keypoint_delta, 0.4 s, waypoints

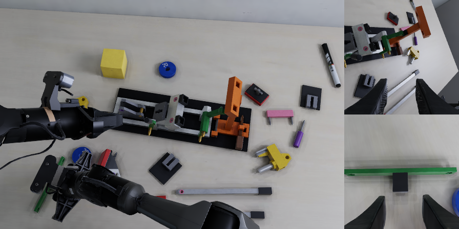R -261 901 213, -53 82 19, 35 0 94, 38. L -120 671 289, 79 54 30, 61 -68 -40, 31. Camera 951, 0 91 41, 100 0 0

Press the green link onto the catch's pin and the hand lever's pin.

R488513502498500496502500505 L500500500503496498498503502
